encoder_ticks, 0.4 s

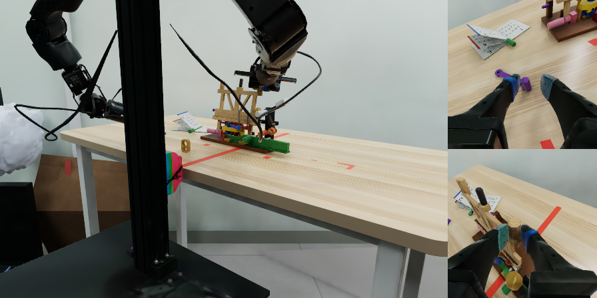R joints 27 30 -47 76 45 12 -12, 401 -32 176, 67 63 -39, 64 -76 -13, 15. L joints 12 -50 47 64 -42 8 -43, 236 260 59, 91 -22 -35, -31 -93 -21, 28. Camera -400 -547 230, 75 61 -25, 63 -77 0
2359,2384,1517,2918,2559,2180,1907,15,2190,1477,2579,2777,1566,2134,1555,28

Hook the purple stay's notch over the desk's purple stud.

2359,2385,1517,2918,2559,2180,1907,0,2188,1548,2563,2675,1526,2080,1484,28
